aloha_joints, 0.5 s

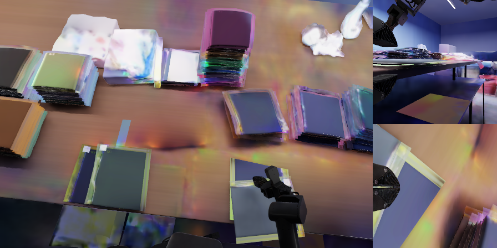R joints -2 -35 -5 -123 4 73 53, 459 -319 102, 51 33 -79, 54 -84 0, 0. L joints 9 29 -57 -95 -89 -7 26, 179 -135 22, 38 -92 -2, -2 2 -100, 45. Camera 78 34 1343, 47 3 -88, 10 -100 2
[0.155, 0.510, -1.001, -1.655, -1.559, -0.114, 0.449, 0.43, -0.034, -0.617, -0.081, -2.154, 0.072, 1.268, 0.931, 0.00]

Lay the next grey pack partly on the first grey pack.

[0.069, 0.419, -1.058, -1.564, -1.584, -0.165, 0.441, 0.43, -0.035, -0.618, -0.081, -2.154, 0.072, 1.268, 0.932, 0.00]
